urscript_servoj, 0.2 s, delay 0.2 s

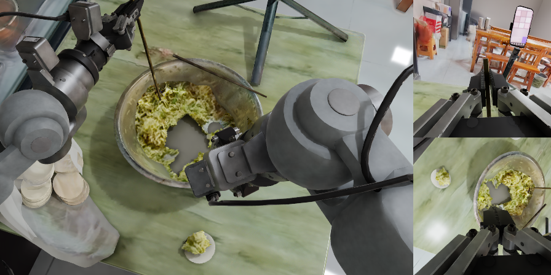R joints 11 27 -48 118 -1 0 -66, 396 -106 280, 16 40 -90, 56 71 42, 1. L joints 61 -78 -8 -113 -29 14 -34, 598 145 339, 99 4 -13, 8 -95 29, 6. Camera 166 -211 864, 41 21 -89, 45 -89 0
servoj([0.1894, 0.4740, -0.8418, 2.0607, -0.0198, 0.0053, -1.1592]) # right
rq_move(253) # right
servoj([1.0665, -1.3635, -0.1365, -1.9798, -0.5113, 0.2432, -0.5913]) # left
rq_move(240) # left

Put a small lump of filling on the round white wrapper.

servoj([0.1486, 0.4915, -0.8517, 1.9509, -0.0236, 0.1340, -1.0884]) # right
rq_move(255) # right
servoj([0.9241, -1.3663, -0.1350, -1.8859, -0.5934, 0.2962, -0.7406]) # left
rq_move(255) # left
